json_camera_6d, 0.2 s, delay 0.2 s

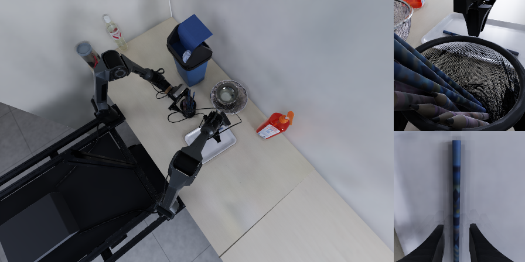R 79 8 902, 0 27 96, 43 87 -24, 25. L -55 -139 912, 72 65 25, -61 76 -21, 86. Camera 911, 0 -26 -97
{"right": {"position": [0.079, 0.008, 0.902], "rotation": [0.903, -0.413, 0.122, 0.430, 0.869, -0.245], "gripper": 0.025}, "left": {"position": [-0.055, -0.139, 0.912], "rotation": [0.328, 0.005, -0.945, -0.611, 0.764, -0.208], "gripper": 0.086}}

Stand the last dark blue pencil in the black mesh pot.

{"right": {"position": [0.080, 0.014, 0.926], "rotation": [0.903, -0.413, 0.120, 0.430, 0.871, -0.238], "gripper": 0.014}, "left": {"position": [-0.055, -0.138, 0.912], "rotation": [0.327, 0.003, -0.945, -0.611, 0.764, -0.209], "gripper": 0.070}}
